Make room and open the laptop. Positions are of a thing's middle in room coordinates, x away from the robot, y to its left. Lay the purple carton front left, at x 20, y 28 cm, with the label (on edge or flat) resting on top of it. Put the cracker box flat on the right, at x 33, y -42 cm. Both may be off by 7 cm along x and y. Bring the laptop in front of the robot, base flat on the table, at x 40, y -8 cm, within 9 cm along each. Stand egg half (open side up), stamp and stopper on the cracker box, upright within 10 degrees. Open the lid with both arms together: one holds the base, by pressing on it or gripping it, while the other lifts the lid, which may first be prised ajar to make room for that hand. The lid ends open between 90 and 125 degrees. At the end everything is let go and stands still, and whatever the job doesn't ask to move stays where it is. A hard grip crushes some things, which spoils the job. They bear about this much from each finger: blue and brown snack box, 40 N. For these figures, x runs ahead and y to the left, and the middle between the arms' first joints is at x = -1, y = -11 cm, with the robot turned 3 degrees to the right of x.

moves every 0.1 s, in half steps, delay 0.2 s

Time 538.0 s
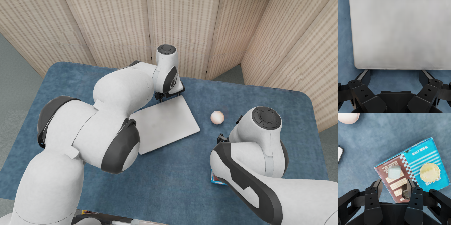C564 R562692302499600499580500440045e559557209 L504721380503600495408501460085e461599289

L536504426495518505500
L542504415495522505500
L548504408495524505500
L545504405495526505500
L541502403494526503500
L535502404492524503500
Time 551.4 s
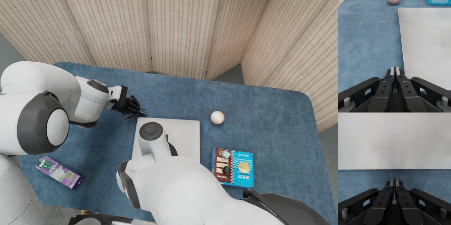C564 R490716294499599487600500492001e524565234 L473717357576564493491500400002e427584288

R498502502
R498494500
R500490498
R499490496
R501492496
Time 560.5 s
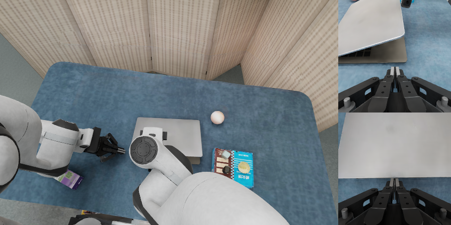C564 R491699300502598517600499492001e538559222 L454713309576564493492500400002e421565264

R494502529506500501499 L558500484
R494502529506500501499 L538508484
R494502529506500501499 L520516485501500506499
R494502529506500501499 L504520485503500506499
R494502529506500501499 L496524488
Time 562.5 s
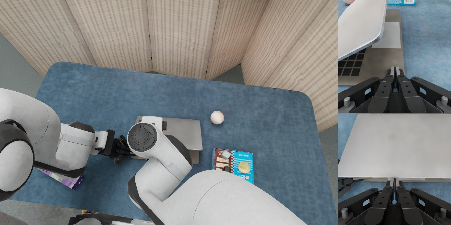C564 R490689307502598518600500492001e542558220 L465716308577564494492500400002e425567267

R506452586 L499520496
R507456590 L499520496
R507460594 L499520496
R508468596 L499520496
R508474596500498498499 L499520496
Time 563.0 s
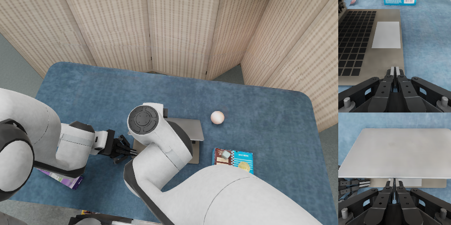C564 R491680315501598519600501492001e544557219 L465716308577564494492500400002e425567267

R505484592 L499520496
R505492590493500495499 L499520496
R505498588493500493499 L499520496
R505502588491498493499 L499520496
R505508590491498493499 L499520496
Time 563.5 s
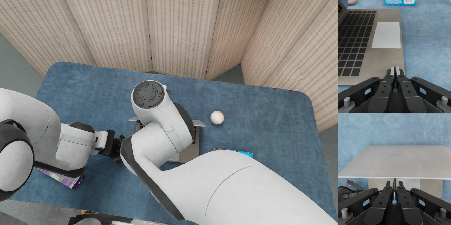C564 R492671327499598519600503492001e542558221 L465716308577564494492500400002e425567267

R505512588491498493499 L499520496
R505518588491498493499 L499520496
R502524587489498493499 L499520496
R502528585489498493499 L499520496
R502534585489500493499 L499520496
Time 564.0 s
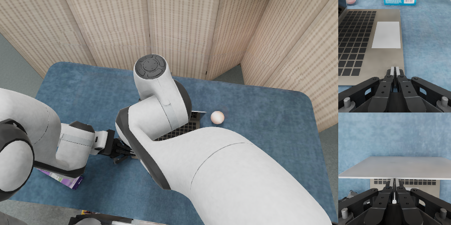C564 R493667339499599517600503492001e537560227 L465716308577564494492500400002e425567267

R502538583487500494499 L499520496
R501542579487498494499 L499520496
R501548577485498496499 L499520496
R501552575485498496499 L499520496
R500556571487498496499 L499520496
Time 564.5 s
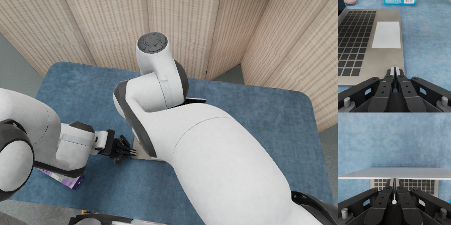C564 R494665352499599514600502491001e530564235 L465716308577564494492500400002e425567267

R499560567487498496499 L499520496
R495550521487498496499 L499520496
R492540475488498498499 L499520496
R500522413488498498499 L493502497
R511506363488496498499 L488484498
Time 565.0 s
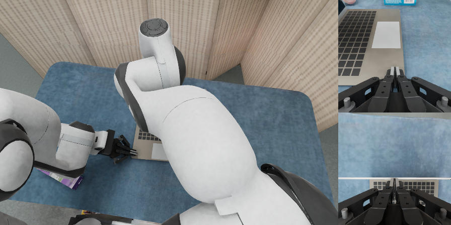C564 R495667363500599513600501491001e526569243 L465716308577564494492500400002e425567267

R532494330488498498499 L469460498
R549476319492498499499 L452436501
R547466346 L417410502
R542466373 L393388501
R524480414 L386384496
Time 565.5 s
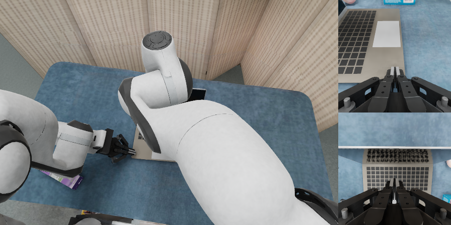C564 R500667346502600508600499492001e533563234 L462714309576565493490501400002e424565264

R509494448 L391388489
R500504474 L417410482
R496510488 L438428479
R495510495 L466454475
R493510497 L484472474494502501499
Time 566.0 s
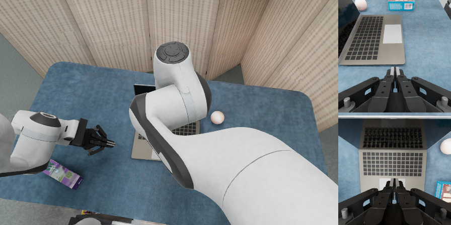C564 R505662333499600507600501492001e543558222 L443697313576565496492503400002e419560251

R492508497 L494482475492502501499
R492506497 L496486474492502501499
R494504499 L496486474494502501499
L497486476494502501499
L497486480
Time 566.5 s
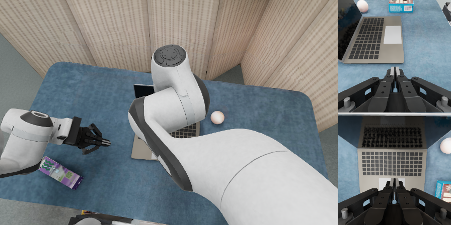C564 R505663333501600508600500492001e543558222 L441694312576565495492502400002e419559247

L496488484
L497490490
L497494494
hold
hold
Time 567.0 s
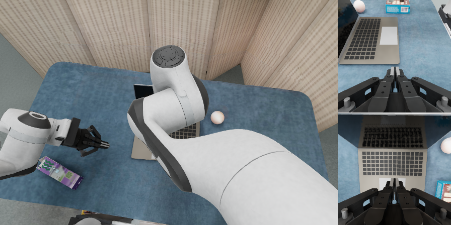C564 R504663332501600508600500492001e543558222 L440693309576565493491500400002e419558244

L500504502
L500504502
L500504502
L500504502
L500504502
L500504502
L500504502
L500504502
R500498502500500500540 L500504502500500500540
R500498502500500500540 L500504502500500500540
R500498502500500500540 L500504502500500500540
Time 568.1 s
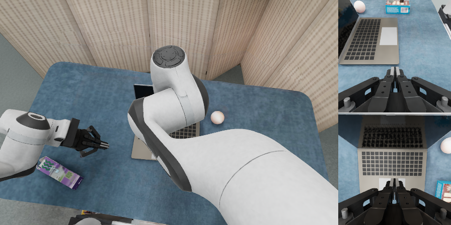C564 R505663333501600508600500492002e543558222 L440692309576565494491500400002e419558243

R500498502500500500540 L500504502500500500540
R500498502500500500540 L500504502500500500540
R500498502500500500540 L500504502500500500540
R500498502500500500535 L500504502500500500533
R500498500500500500524 L501504504500500500521
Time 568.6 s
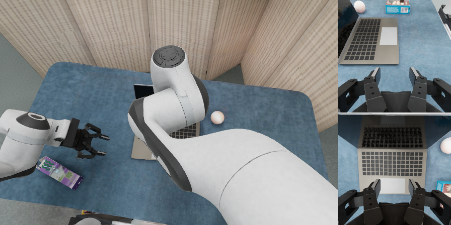C564 R505663333501600508600500492056e543558222 L440692309576565494491500400058e419558243

R500500500500500500512 L501504504500500500509
L501502504
L501502506
L499500506
L499500506
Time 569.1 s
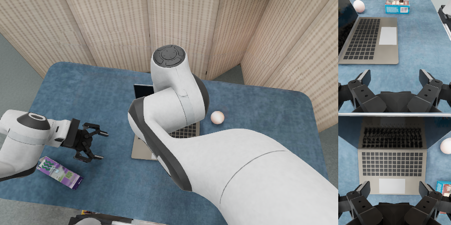C564 R505663333501600508600500492085e543558222 L440693309576565493491500400085e419558244

L501500506
hold
hold
hold
hold
hold
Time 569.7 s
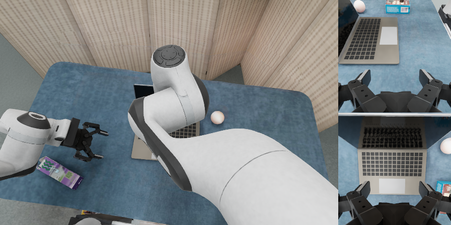C564 R505663333501600508600500492085e543558222 L440693309576565493491500400085e419558244

hold
hold
hold
hold
hold
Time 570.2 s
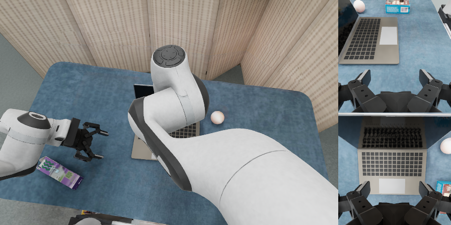C564 R505663333501600508600500492085e543558222 L440693309576565493491500400085e419558244

hold
hold
hold
hold
hold
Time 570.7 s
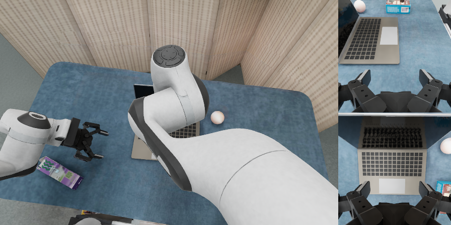C564 R505663333501600508600500492085e543558222 L440693310576565494492500400085e419558244

done
